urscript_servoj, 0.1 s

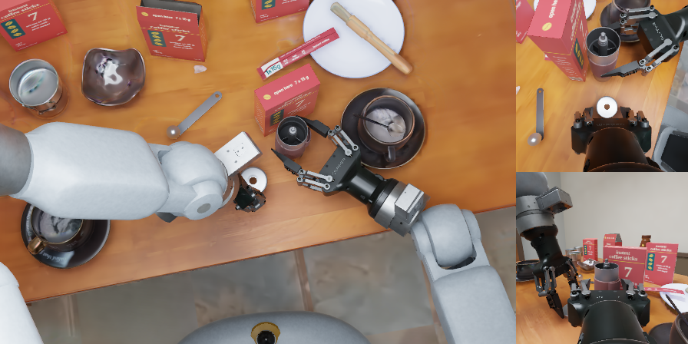R joints -84 71 22 96 10 8 -39, 432 -60 86, 66 74 -12, 75 -67 0, 66. L joints -27 -67 109 -107 -108 20 -20, 378 6 15, 17 -30 -94, -87 -50 0, 61. Camera 118 20 1273, 21 -2 -98, -10 -100 0
servoj([-1.4628, 1.2319, 0.3826, 1.6809, 0.1827, 0.1464, -0.6785]) # right
rq_move(90) # right
servoj([-0.4793, -1.1626, 1.9093, -1.8625, -1.8882, 0.3449, -0.3515]) # left
rq_move(102) # left

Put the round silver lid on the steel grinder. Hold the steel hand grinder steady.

servoj([-1.4644, 1.2340, 0.3833, 1.6790, 0.1814, 0.1481, -0.6726]) # right
rq_move(119) # right
servoj([-0.4786, -1.1626, 1.9096, -1.8620, -1.8882, 0.3438, -0.3516]) # left
rq_move(206) # left
